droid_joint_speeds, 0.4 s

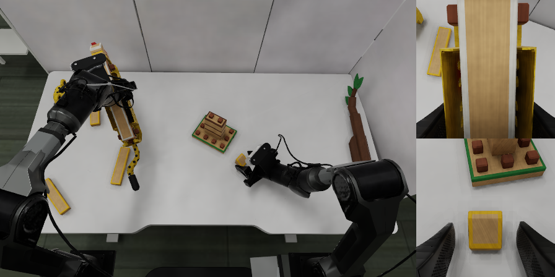R joints 13 113 -30 -44 -40 11, 321 -129 31, 49 59 -64, 76 -65 -2, 56. L joints -14 96 -81 19 51 -45, 430 255 222, 50 12 -86, 37 -92 9, 63. Camera 4 -2 856, 43 -1 -90, 2 -100 2

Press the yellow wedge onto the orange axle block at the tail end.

[0.03, 0.04, -0.03, 0.05, -0.01, -0.02, 0.43, 0.00, 0.00, 0.00, 0.00, 0.00, 0.00, 0.78]
